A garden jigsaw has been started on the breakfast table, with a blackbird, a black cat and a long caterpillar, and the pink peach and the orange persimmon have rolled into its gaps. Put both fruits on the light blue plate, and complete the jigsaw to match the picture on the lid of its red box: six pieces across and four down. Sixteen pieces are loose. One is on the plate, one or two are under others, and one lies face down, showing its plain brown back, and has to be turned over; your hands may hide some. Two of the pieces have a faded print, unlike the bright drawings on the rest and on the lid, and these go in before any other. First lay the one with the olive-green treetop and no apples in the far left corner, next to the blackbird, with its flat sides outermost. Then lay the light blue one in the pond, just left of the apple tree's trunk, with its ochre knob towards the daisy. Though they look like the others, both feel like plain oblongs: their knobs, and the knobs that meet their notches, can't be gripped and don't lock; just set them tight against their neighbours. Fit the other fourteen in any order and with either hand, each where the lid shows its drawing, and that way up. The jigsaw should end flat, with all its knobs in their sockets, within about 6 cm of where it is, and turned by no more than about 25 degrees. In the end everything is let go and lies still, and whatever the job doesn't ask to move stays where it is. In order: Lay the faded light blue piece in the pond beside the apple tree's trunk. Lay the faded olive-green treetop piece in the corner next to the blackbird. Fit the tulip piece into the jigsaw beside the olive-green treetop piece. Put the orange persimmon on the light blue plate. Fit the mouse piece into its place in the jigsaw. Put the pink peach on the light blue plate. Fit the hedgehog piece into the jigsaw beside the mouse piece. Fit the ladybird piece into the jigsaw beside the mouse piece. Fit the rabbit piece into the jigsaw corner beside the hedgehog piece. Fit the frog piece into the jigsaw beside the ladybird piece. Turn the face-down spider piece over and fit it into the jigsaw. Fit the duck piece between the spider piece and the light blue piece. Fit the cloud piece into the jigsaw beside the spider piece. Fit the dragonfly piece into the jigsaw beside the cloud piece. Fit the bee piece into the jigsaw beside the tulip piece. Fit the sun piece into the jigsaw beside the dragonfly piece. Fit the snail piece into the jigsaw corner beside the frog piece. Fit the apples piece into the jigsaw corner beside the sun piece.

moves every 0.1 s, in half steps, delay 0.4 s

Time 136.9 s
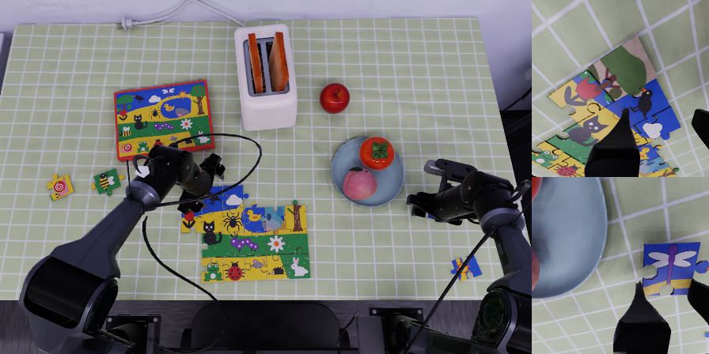C576 R593705279499600497597500476049 L467704295517599501555490583068

R349494471506454501500 L394496507511596509500
R346494492506460501500 L394498507510596511500
R341494507505466502500 L394496507508596510500
R340496528505478502500 L395496505506596511500
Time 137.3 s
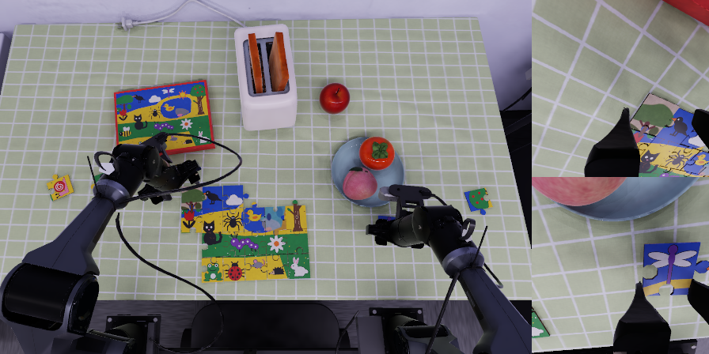C576 R569705266500600498600500493049 L450704297513599501589488544068

R341496540504488502500 L396498506506596511500
R346496553504502502500 L395498509506596511500
R351496562502510501500 L394498511504596511500
R359496570501518498500 L394498511504596511500
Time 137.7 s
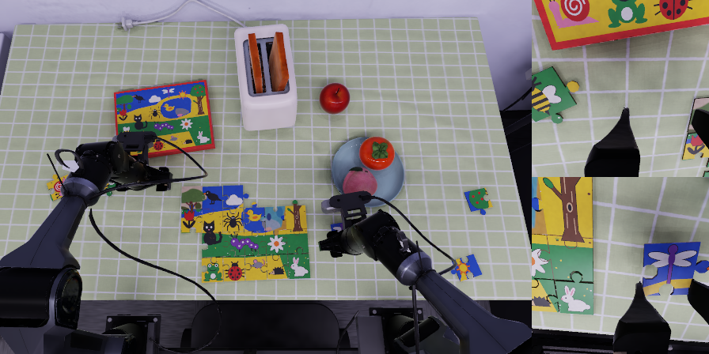C576 R543704264500600499598500518049 L433704298510600501599490493068

R364494577501522498500 L394498511502598510500
R388494572501524498500 L409498512500586509500
R409494564500522500500 L423498509499574508500
R443504544500516500500 L447504507499552506500
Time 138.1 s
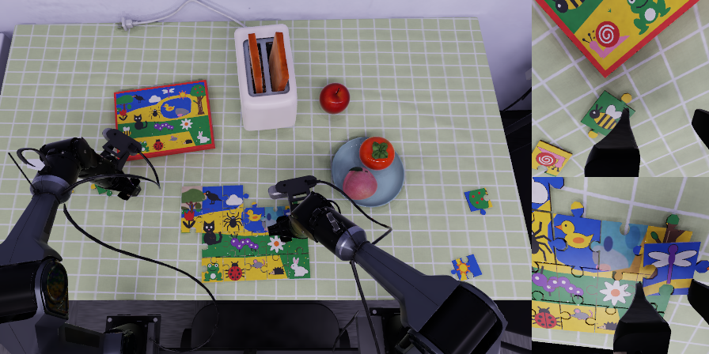C576 R517705274499600501598501518049 L416704299505600501583496445068

R464514532501512498500 L463510503498538504500
R482516516501508498500 L479514503498522504500
R491512509 L487514505499514502500
R498502505 L490508507501506503500
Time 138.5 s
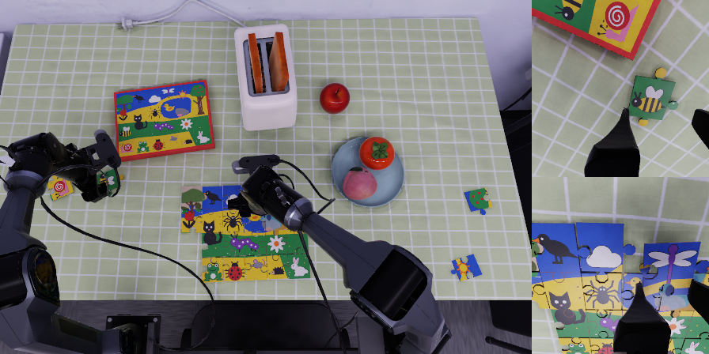C576 R497706286499600501600501507049 L402704300502600501551500414068

R498494505 L493504506
R498490505 L493502506
R497490507 L494502504
R498490505 L496502505
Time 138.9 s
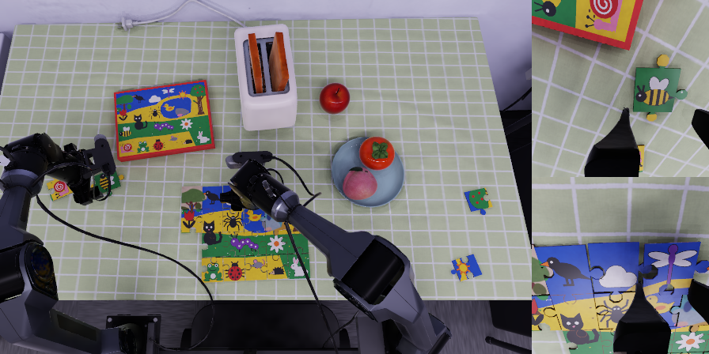C576 R494710288501600500600499503049 L399706299502600499540499408068

R498490505 L496502505
R498492504 L496502505
R498492504 L496500505
R498492504 L498498504
R498492504
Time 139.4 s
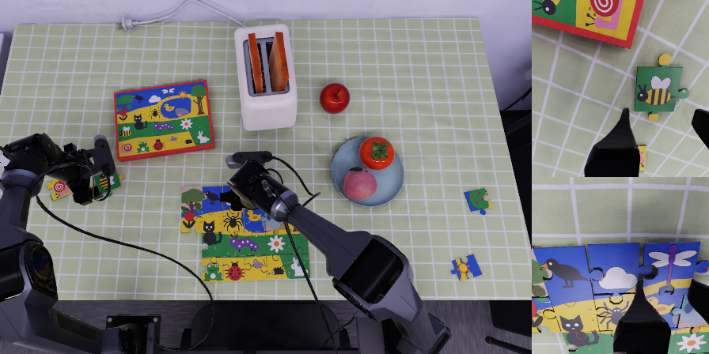C576 R494710288501600500600499502049 L399706300501600499539499408068

R499494502
R499494502
hold
hold
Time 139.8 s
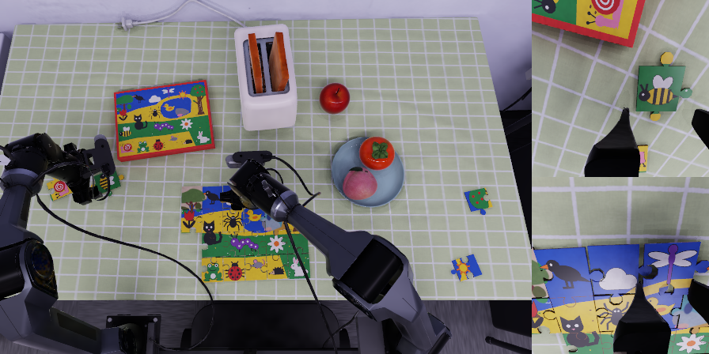C576 R494710289501600500600499502049 L398707300501600500539499408068

hold
hold
R501504498 L500510500
R499506497 L499520497
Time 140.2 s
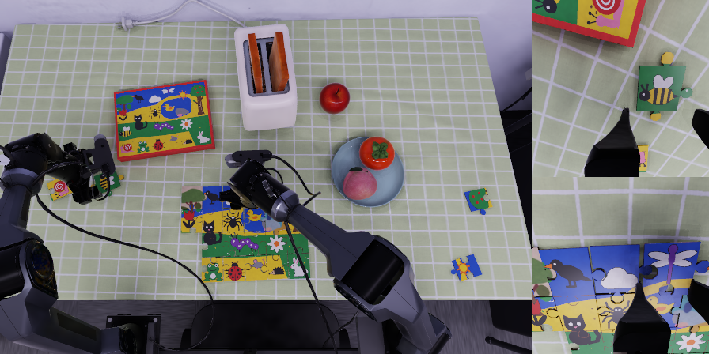C576 R494709289500600501600500502049 L398707300501600500539499408068

R499508497 L499528497
R500510496 L501532494
R500510496 L502528490
R502510495 L502522490
R502512495 L504514491
R502512495 L504510491
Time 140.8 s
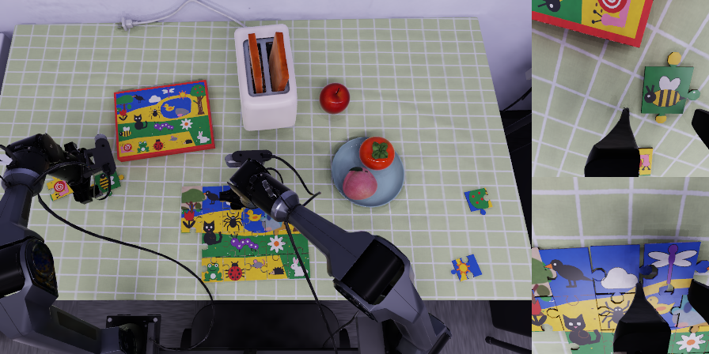C576 R494709289500600501600500502049 L398709301500600501539501408068

R502512495 L505508489
R502512496 L505508489
R502510496 L505508489
R501508498 L503506493
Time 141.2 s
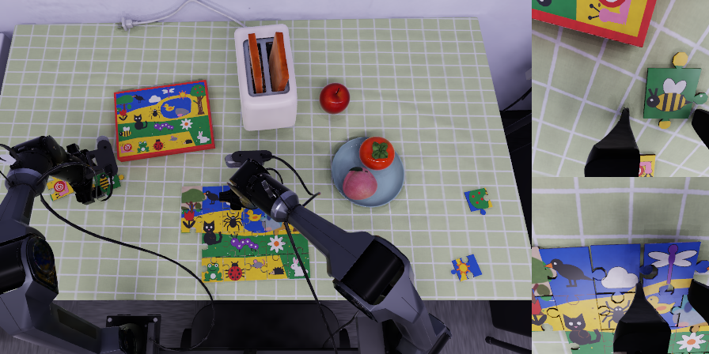C576 R494709289501600501600499502049 L397711301500600501539501408068

R501506498 L502504496
R500504500
R500504500
hold
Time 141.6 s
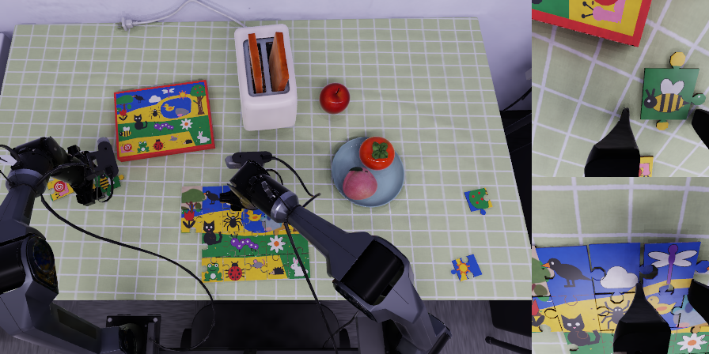C576 R494710288501600501600499502049 L398711300500600500539500408068

hold
hold
hold
hold
hold
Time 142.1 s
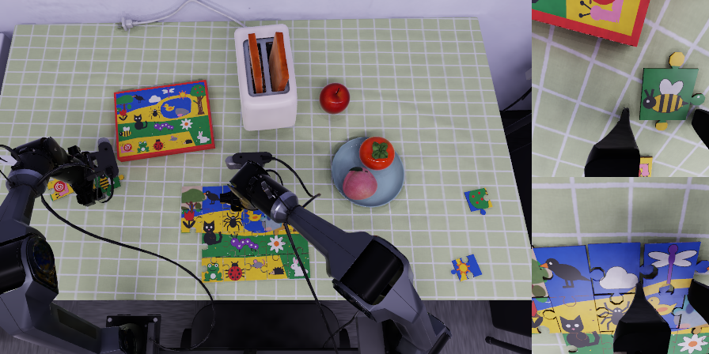C576 R494711288501600500600499502049 L398711300500600500539500408068

L501500498500500500474
R499502502500498500500 L501500498500500500474
L501500498500500500486
L501500498498500499494
L501500498498500499494
R497500501 L501500498500500500494
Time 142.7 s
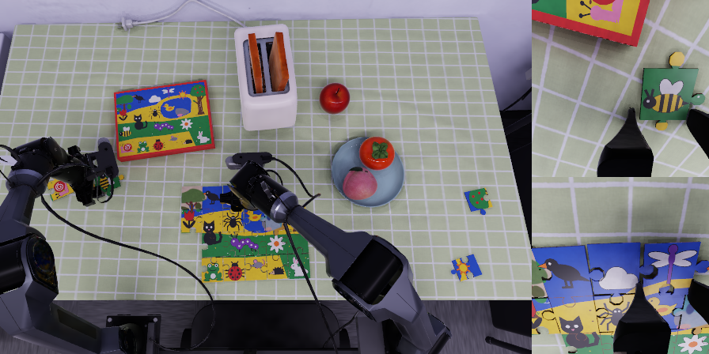C576 R494711288501600500600499502049 L398711300500600500538500408053

L499500502500500500504
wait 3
R499498502
R500496500
hold
R500498500
hold
hold
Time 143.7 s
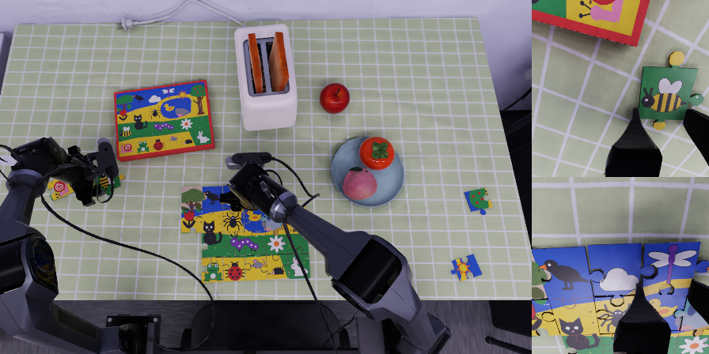C576 R494711288501600500600499502049 L398711300500600500538500408049

R501498498
hold
hold
hold
hold
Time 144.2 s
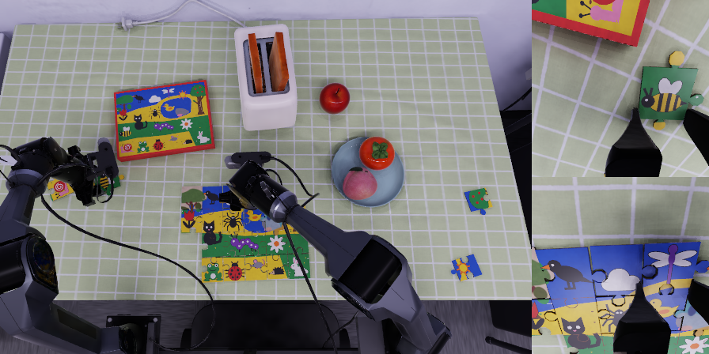C576 R493711288501600501600499503049 L398711300500600500538500408049

hold
hold
R501500498
R503502499
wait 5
R503502497
R503502497
hold
hold
hold
hold
R500496500500498500514
R500496500500498500509
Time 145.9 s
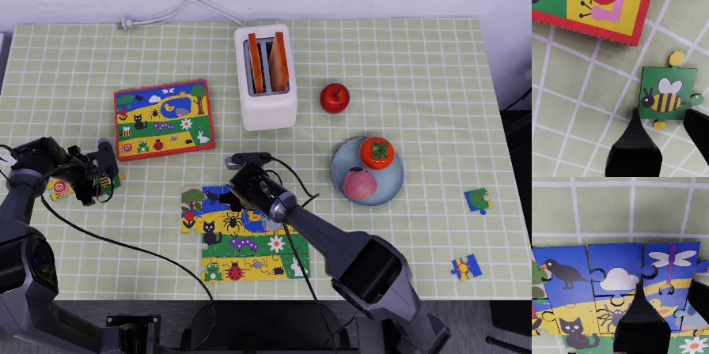C576 R494711288501600500600499503049 L398711300500600500538500408049

R499496502
R497496501
R497496501
R497496501
hold
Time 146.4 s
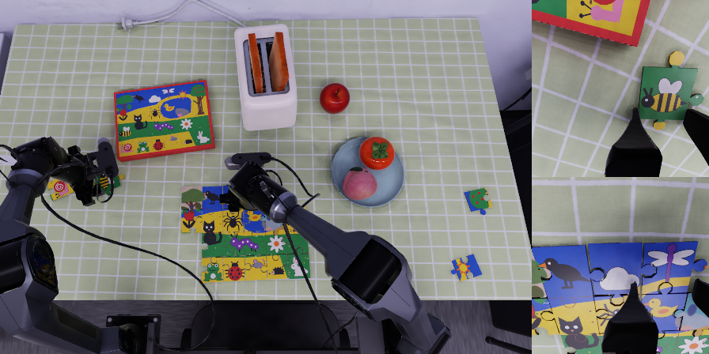C576 R494711288501600500600499504059 L398711300500600500538500408049

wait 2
R504482500502502501509 L501484494500496500500
R512464499502502501509 L502466486500490500500
R543464489500502500506 L509456456500466500500
R573474474 L515448428501444498500
R617492461497506497500 L532462387501414498500
R642502459497510497500 L542476363501396498500
R651506458500514500500 L564488360503390499500
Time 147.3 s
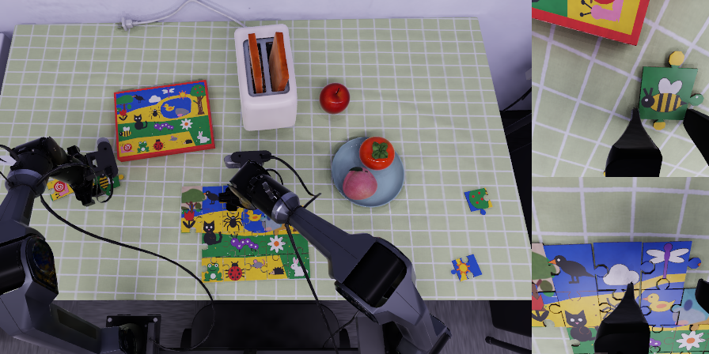C576 R494707288499600502600501504066 L398710299500600500541500409049

R653506457500514500500 L575490369504392502500
R654506456502520501500 L598492386504408502500
R652506455501522503500 L613492400504424502500
R653506453501530503500 L630494423504446502500
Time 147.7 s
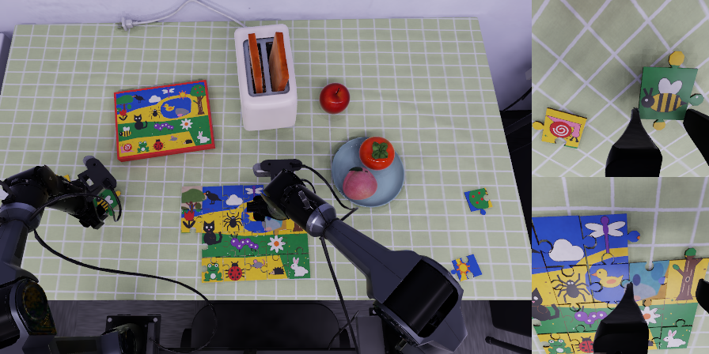C576 R513704281502600500600498501067 L403705280502600498576497436049

R651506452499536502500 L638494442505460502500
R649506451499546502500 L646494468505470502500
R650506450499552502500 L652494483504472500500
R650506450499564502500 L632500499504470500500
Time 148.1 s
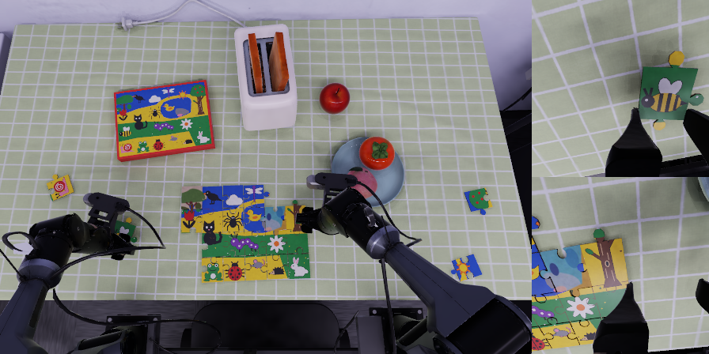C576 R539703273502600500599498489067 L420704261502600498598498480049

R648506449500570500500 L614502510504470500500
R649506447499580502500 L578514516506476501500
R647506446499586502500 L554524516506482501500
R648506444499586502500 L531522514505488498500
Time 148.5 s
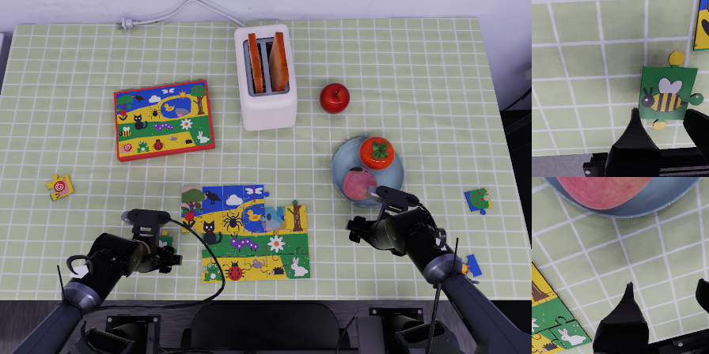C576 R565703266502600501593499464067 L444704254501600498600499495049

R646506443499586502500 L518516513505494498500
R625508451499572502500 L511506509505498498500
R609508464501558503500 L508500506
R575516479501538503500 L506496505
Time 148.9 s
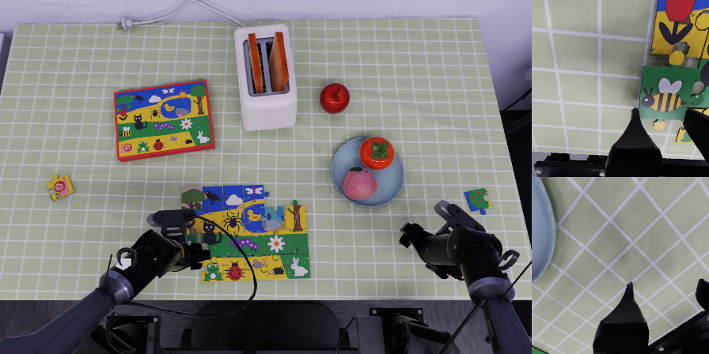C576 R591703259502600501567499426067 L456708255499600498600501508049

R552524486501524503500 L505496504
R528528495501514503500 L505496504
R516524498502508501500 L503496503
R508518501 L503496503
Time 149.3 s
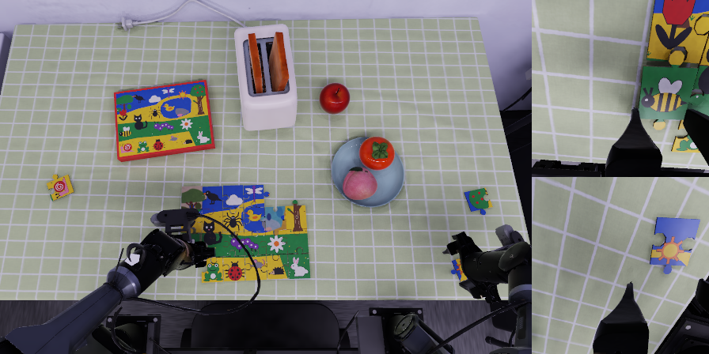C576 R612703251502600499534499406067 L457710256500600499599500510049

R502514501 L501496503
R498512499 L501496503
R495512496 L501496503
R495512496
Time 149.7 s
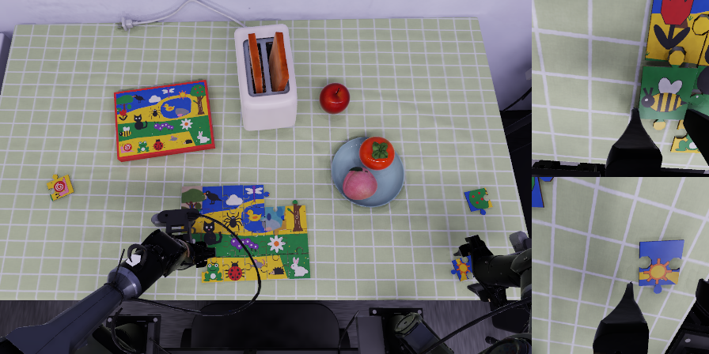C576 R617706250502600500527499404067 L458710256500600499599500510049

R495510496
R495508498
R496506498
R498504499
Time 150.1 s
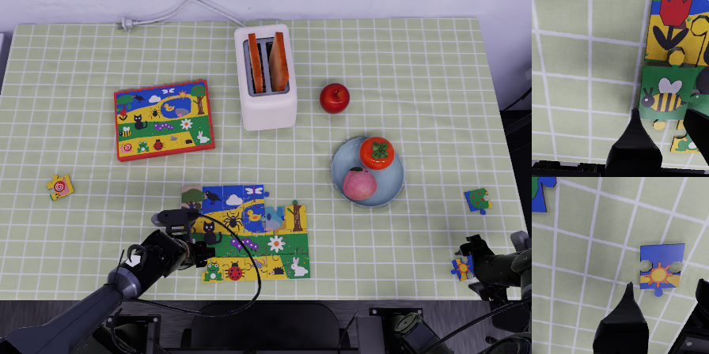C576 R618706250503600501527500404067 L458709257500600500599500510049

hold
hold
hold
R503510499499498502500 L500502500
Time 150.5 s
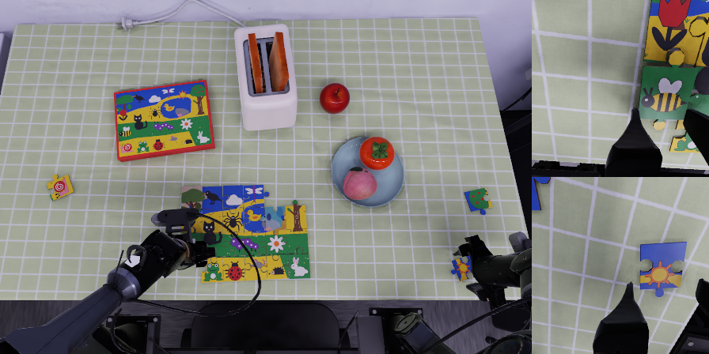C576 R617707250502600500526500403067 L458709257500600500599500510049

R506518501499494502500
R506524501500494500500 L500504500
R504522502 L500506500500502500500
R502516501 L500508500
R502512501 L498508499
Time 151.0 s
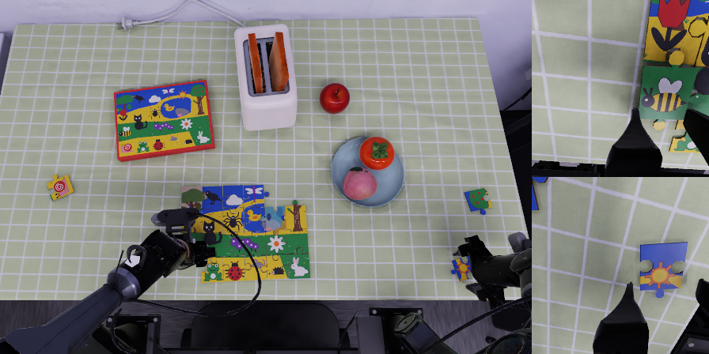C576 R617708250501600500526500403067 L458709257500600500599500510049

R502506501 L499508497
L498510495
L496510494
L496510494
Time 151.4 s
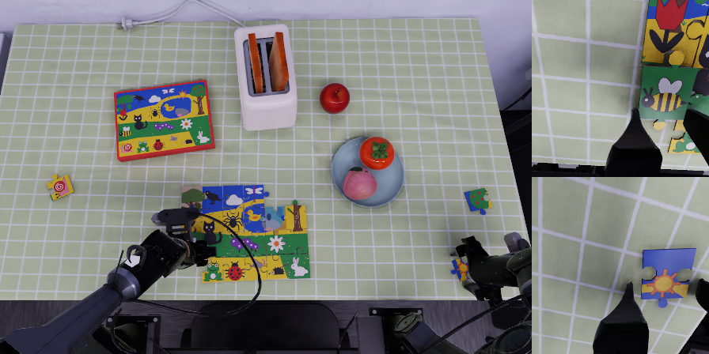C576 R618711250501600500528500404067 L458709257501600501599499510049

L496508494
L496506494
L495504496
L497502497
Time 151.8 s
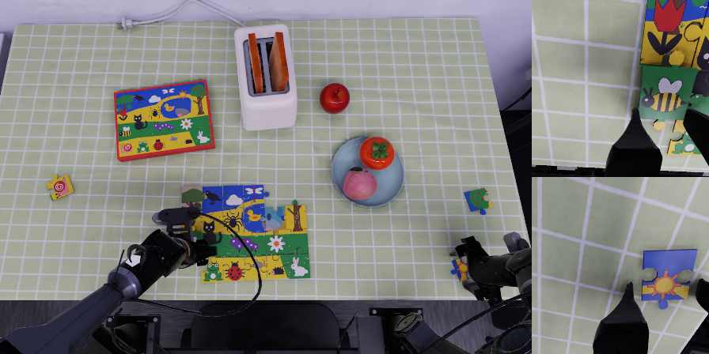C576 R618712250501600500528500404067 L459709258501600502599499510049

hold
hold
hold
hold
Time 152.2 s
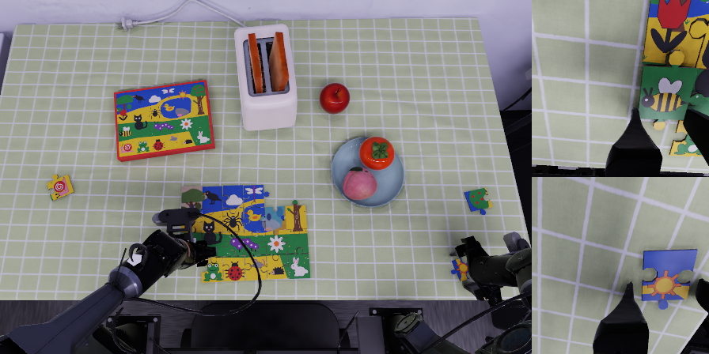C576 R618712250501600500528500404067 L458710257501600501600499510049

R500502500502498501474 L500500500500502500514
R500502500502498501474 L500500500500502500509
R498502499499498502485
R497502503499500502494
R497502503499500502494
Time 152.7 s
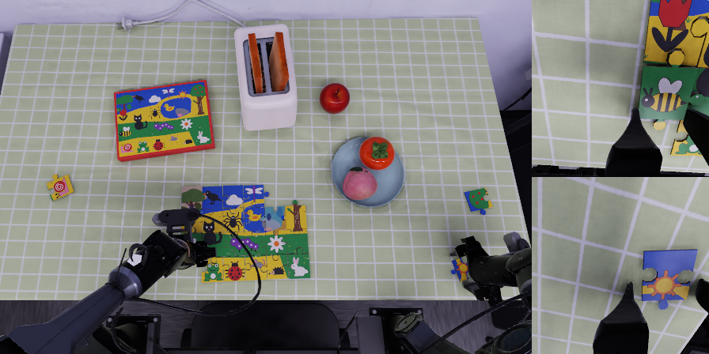C576 R618712250501600500528500404062 L458710257500600501600500509051

R497500501499500502494
R497500501499500502504
R497502503
hold
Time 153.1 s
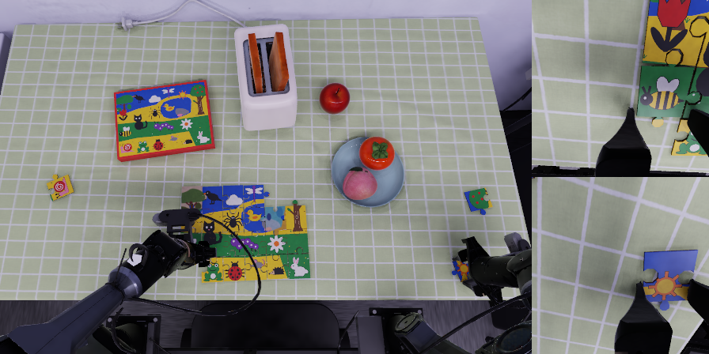C576 R618712250501600501528500404048 L458710257500600501600500509059

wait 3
R490484502499498502500 L495484502500498500517
R486466502499496502500 L489466506500496500517
R456454504499486502500 L464458517500490500509
R431446506500476500500 L442456531500482500500
R392460510500456500500 L411468545500472500500
R362478508497440501500 L389480555501466498500
R347490512497424501500 L375486562501464498500
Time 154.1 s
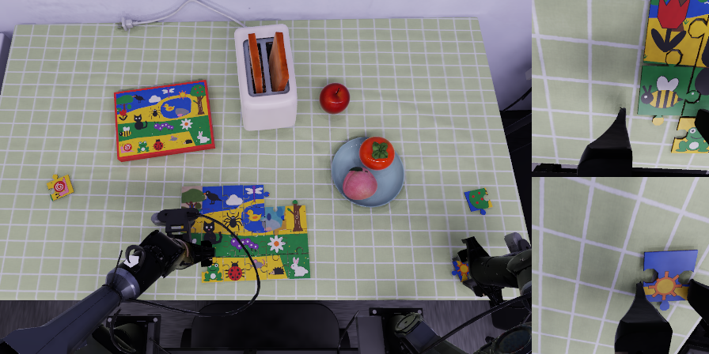C576 R617710250501600501530500404048 L457708257500600501600500509075

R348494515497414501500 L372490565501466498500
R350494520497410501500 L372492565501472498500
R352492525498408499500 L371494562501476498500
R354492531498418499500 L371494562501482498500
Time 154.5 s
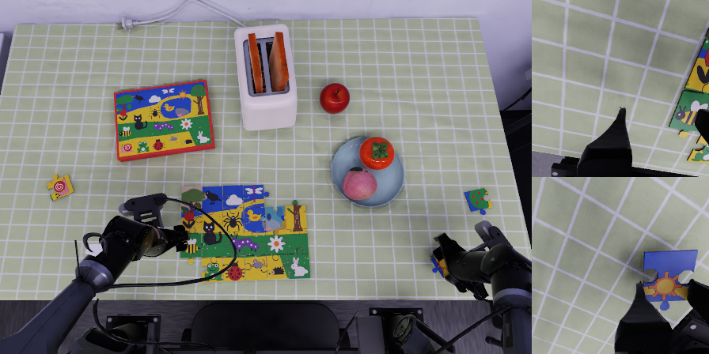C576 R600705253502600502555501416048 L441705264499600501597500525075

R357492540501426498500 L370494564501484498500
R361492551501438498500 L370494564501490498500
R360492557501448498500 L368494563
R360492566503462499500 L368494563498500499500
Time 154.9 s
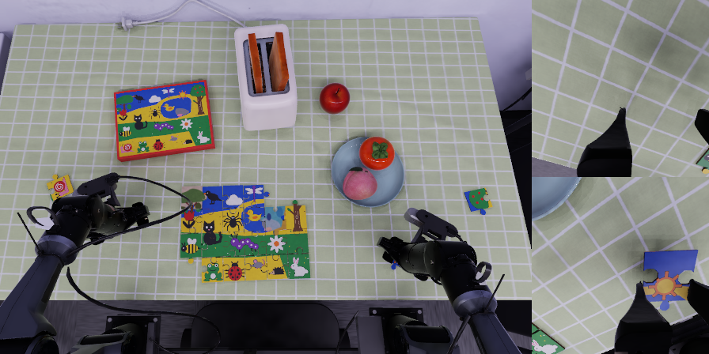C576 R574705256500600501589501455048 L419704275499600501592500540075

R362492567503470499500 L369494561498504499500
R367492571503480499500 L387494552501506498500
R368492572501484498500 L404494542501506498500
R374490575501492498500 L436498530
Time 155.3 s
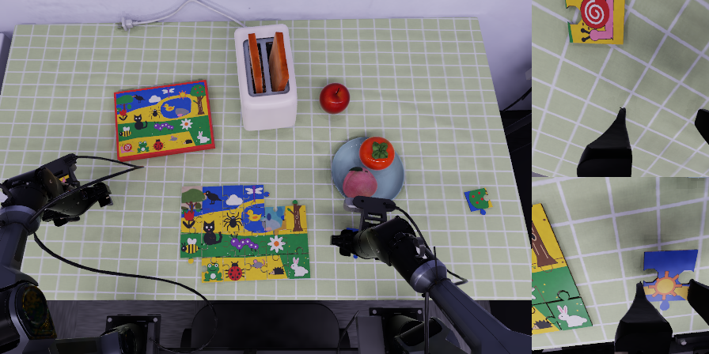C576 R550705264500600500599500489048 L397705285499600501589500545075

R377490578 L459502523499504497500
R396490569 L479506512
R414490558 L488506508
R445502539 L496502505
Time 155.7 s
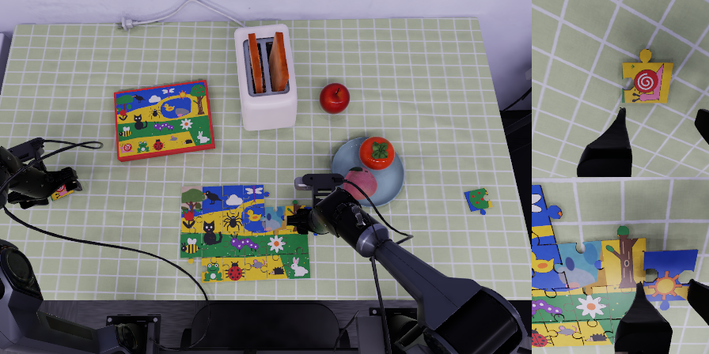C576 R527706277499600501600501501048 L378705294499600501591501542075

R464514526 L497496507
R482514511 L497492507
R489510504 L498492505
R493498501 L498492505
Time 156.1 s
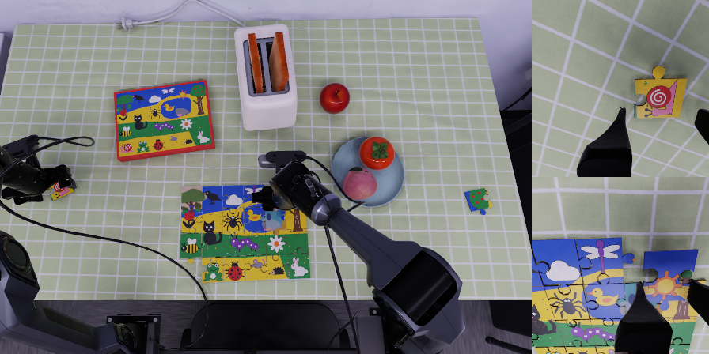C576 R510707289498600501600502502048 L375708295500600499592501540075

R494490504 L498492505
R494486504 L498492505
R495484502 L498494504
R495484502
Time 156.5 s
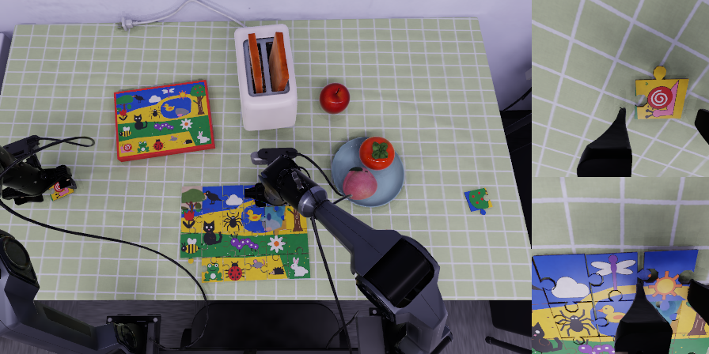C576 R507711290500600499600500502048 L375708295500600499592501540075

R497484503
R497486503
R497490501
R501492498
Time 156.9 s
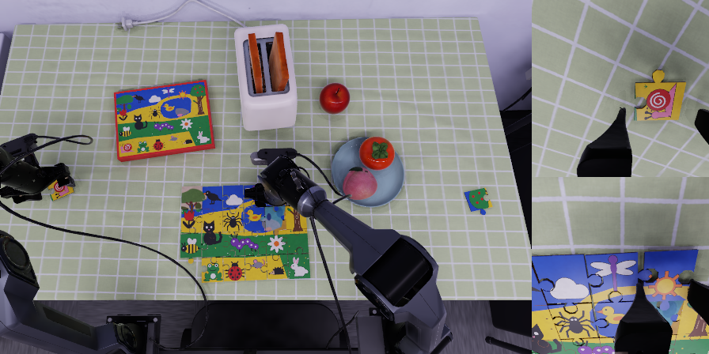C576 R507712290500600499600500502048 L374707296500600500591500541075

R501494498
R501494498
hold
hold
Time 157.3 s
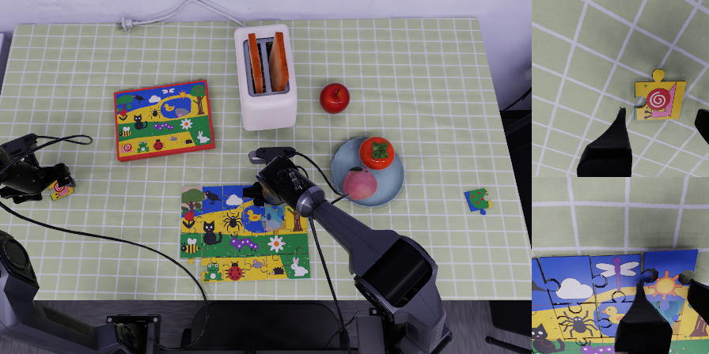C576 R506711291500600501600500502048 L374707296500600500591500541075

hold
hold
hold
R501504498 L503510499502498501500
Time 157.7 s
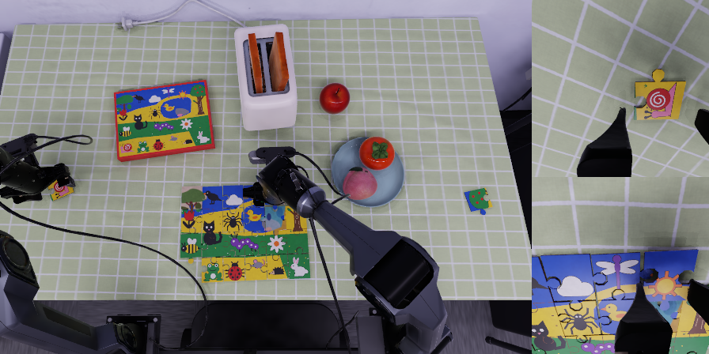C576 R506710291500600501600500502048 L374707296500600500591500541075

R499506497 L505518498
R499506497 L506524496
R499508497 L505526498500496500500
R501510498 L504524500
R501510498 L505522498
R503510497 L505518498
R503510497498498499500 L508514497
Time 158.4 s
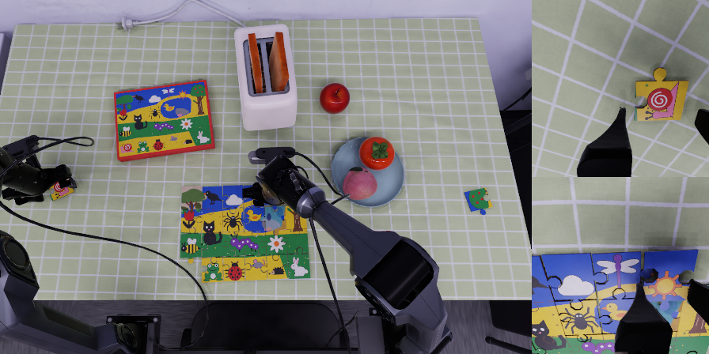C576 R506710291500600501600500502048 L374709296500600500591500541075

R503510497 L507512499
R501510498 L505512498
R501510498 L507510499
R501508498 L505510498
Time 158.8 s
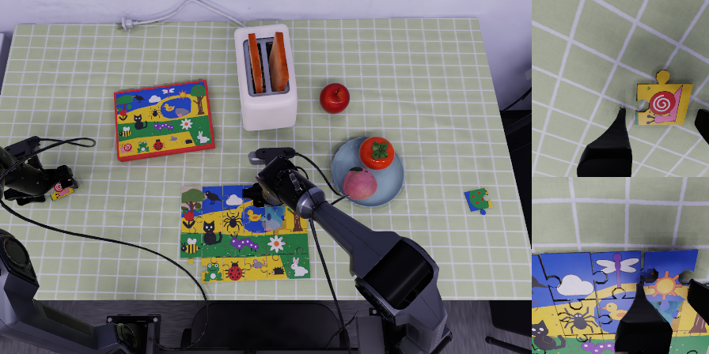C576 R506710290500600501600500502048 L374710296500600500591500542075

R501508498 L504506500
R500506500
R500506500
R500504500
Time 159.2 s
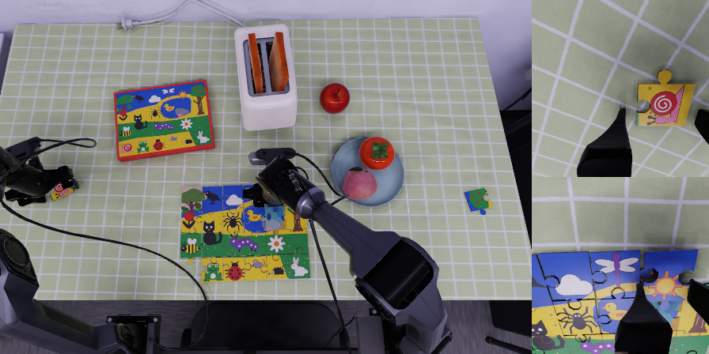C576 R507710290501600500600499502048 L374711295500600500590500543075

hold
hold
hold
R497500501 L500500500500502500474
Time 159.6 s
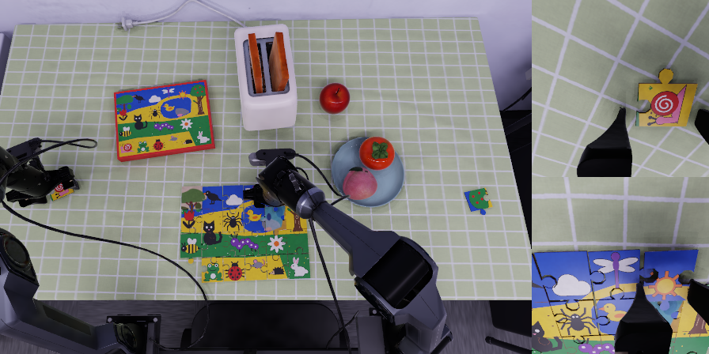C576 R507711290501600500600499503048 L375711295500600500590500543075

L500500500500502500474
L501500498500500500486
R497498501 L499500497500500500494
R497498501 L499500497500500500494
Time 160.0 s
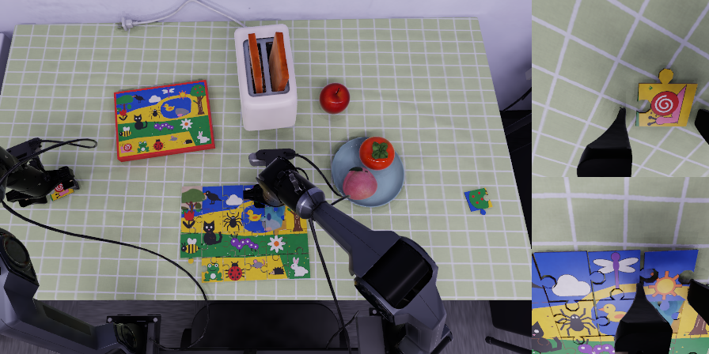C576 R507711290501600500600499503048 L375711295500600500590500543069

R497498503 L499500497500500500494
R498498504 L501500498500500500504
R499496502
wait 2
R499498502
R497496501
